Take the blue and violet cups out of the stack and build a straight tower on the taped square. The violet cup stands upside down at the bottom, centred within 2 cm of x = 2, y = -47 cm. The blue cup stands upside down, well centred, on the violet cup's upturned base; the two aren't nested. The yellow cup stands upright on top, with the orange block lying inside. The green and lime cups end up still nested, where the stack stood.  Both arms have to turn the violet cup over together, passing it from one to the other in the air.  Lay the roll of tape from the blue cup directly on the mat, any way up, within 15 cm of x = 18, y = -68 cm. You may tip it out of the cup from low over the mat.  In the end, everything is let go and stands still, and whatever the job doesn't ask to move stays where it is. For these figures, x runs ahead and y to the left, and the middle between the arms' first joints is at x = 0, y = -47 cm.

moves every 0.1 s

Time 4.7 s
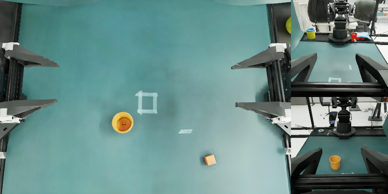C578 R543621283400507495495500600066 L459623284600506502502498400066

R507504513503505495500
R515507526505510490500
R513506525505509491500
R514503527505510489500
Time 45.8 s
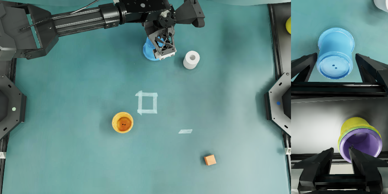C578 R626677346502600498500502600025 L506688332497600497537498407065

R499507499
R499504499
R499502499
R499500499
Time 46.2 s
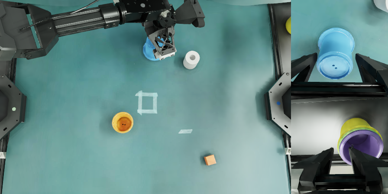C578 R626678346502600498500502600025 L506688332497600497537498407065

R500499499500501500500
R500498500
R501498500
hold
hold
R500498500
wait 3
R500499500501500500474
R501499500501500500474
R500500500500500500487
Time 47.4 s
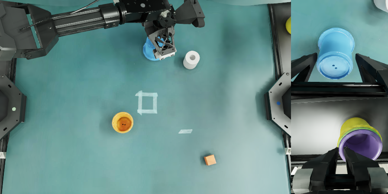C578 R626678346502600499501501600007 L506688332497600497537498407065

R500501499500500500493
R500501499500500500493
R500501499500500500493
R501492503501500500493
R502482507503500500493
R502484507
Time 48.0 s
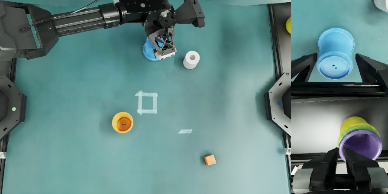C578 R626675346502600500501500600007 L506688332497600497537498407065

R501491505
R500498501500500500493
R500501499499500500493
R499502498
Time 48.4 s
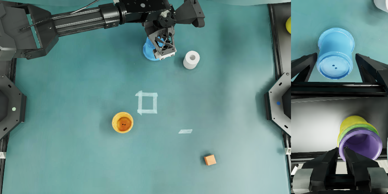C578 R626674346502600500501500600007 L506688332497600497537498407065

R499502499
R500502499
R500502499
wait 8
R501486503501500500493
R501472507503500500493
R501463508503500500493
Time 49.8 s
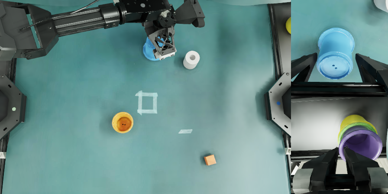C578 R626670346502600500501500600007 L506688332497600497537498407065

R500462506
R500464504 L500485500
R500464503 L499471500
R488460500502502502493 L501458501
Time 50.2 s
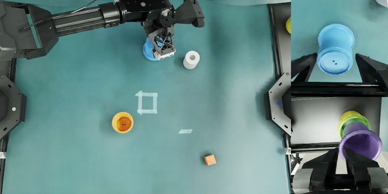C578 R626659346502600500502500600007 L504686331493600496537498407065

R477456497503504505493 L504448502
R465468495504505507493 L493448502502500496500
R460483493503505509493 L480453501502500495500
R458492492503505509493 L470459502502500495500
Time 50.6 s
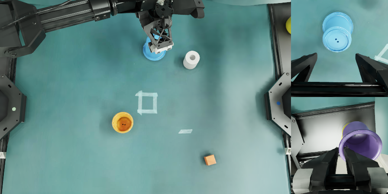C578 R615650344494600502510498599007 L501673331495600496537499407065

R470496493502503507493 L476471503502500497500
R469498492501504507493 L482478499504502493500
R465499491501506508493 L484482494506503489500
R458499490502505510493 L485480491507504486500
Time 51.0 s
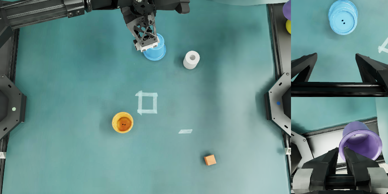C578 R604650340486599504517499599007 L493668330502600501537500407065

R470498493502503507493 L491483492506503489500
R470499493502504507493 L495486490506504489500
R465499491502505508493 L496490488506505488500
R457498489503504510493 L498489485507505486500
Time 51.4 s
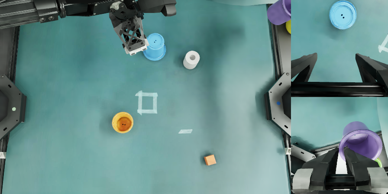C578 R593650337477597507523499597007 L490666328515599508535502406065

R469498493502502508493 L499490488506504490500
R471499491504502509493 L500491488505504489500
R467499490505503511493 L499493487506504488500
R459498486507502513493 L500491486507505485500
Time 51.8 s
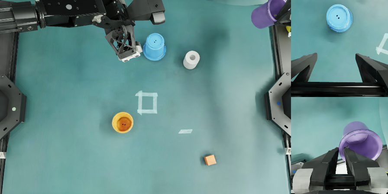C578 R582651333467594512527497596007 L489664325528595514532504405065

R457498484509500514493 L500491484507506484500
R458498483510500515493 L499491483507506482500
R466498486509499513493 L499493486506505485500
R467497485509498514493 L499492485506505484500
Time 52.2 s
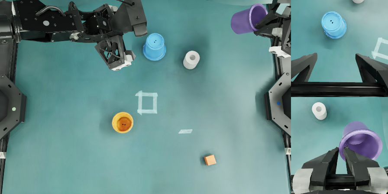C578 R569651327453585521528492596007 L489663321546587519528507404065

R465497483511497517493 L498493483506506482500
R473497486508497513493 L500494486504505486500
R473497485508496513493 L499494484504506485500
R472498484510496515493 L498493482505507482500
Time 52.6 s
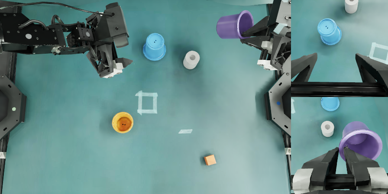C578 R560651321439574528527487595007 L488662317562575521524507403065

R465497478511493519493 L497492479506508478500
R464497475511491520493 L497492477505508477500
R465496476508491520493 L497494480504506479500
R477497484505494512493 L498496484502506486500
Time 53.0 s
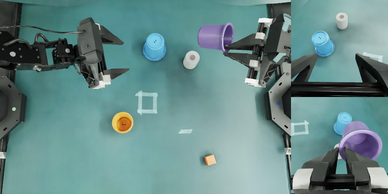C578 R549651312421555527521483596007 L487659311580556521520507402065

R477498484503495512493 L497496483503508487500
R481499489502496510493 L497498488503506490500
R474499481501494512493 L497497486501506487500
R470498478500493514493 L496497484501507485500
